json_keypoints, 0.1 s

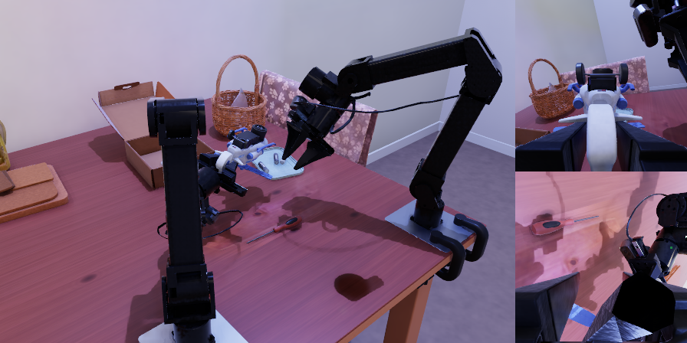R 207 -63 146, 2 72 -69, 10 69 72, 45. L 312 32 131, 40 -91 5, -89 -40 -23, 24. Camera -486 516 633, 71 -50 -50, -57 -82 0
{"right": {"points": [205.0, -149.5, 229.0, 203.7, -85.0, 122.7, 210.1, -40.5, 169.4]}, "left": {"points": [264.0, 141.5, 125.1, 292.9, 23.0, 125.9, 331.6, 40.6, 136.2]}}

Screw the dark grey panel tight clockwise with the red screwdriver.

{"right": {"points": [188.3, -160.5, 198.6, 209.7, -78.3, 107.6, 180.1, -44.1, 155.4]}, "left": {"points": [264.0, 141.5, 125.1, 303.4, 27.8, 128.7, 321.1, 35.8, 133.4]}}
